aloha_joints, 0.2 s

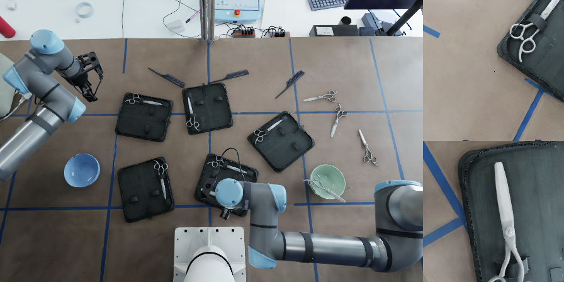R joints 9 -57 104 -100 96 22, 209 -90 36, -3 -12 -99, 87 -49 4, 57. L joints -62 -119 -75 -103 -129 25, 654 467 111, 0 0 -100, -90 -43 0, 72. Camera 149 1 1041, 29 -1 -96, -3 -100 1
[-1.083, -2.074, -1.306, -1.801, -2.243, 0.441, 0.82, 0.165, -0.989, 1.814, -1.749, 1.676, 0.387, 0.65]

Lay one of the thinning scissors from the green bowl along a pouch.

[-1.083, -2.074, -1.306, -1.801, -2.243, 0.441, 0.82, 0.163, -0.988, 1.792, -1.724, 1.675, 0.389, 0.53]
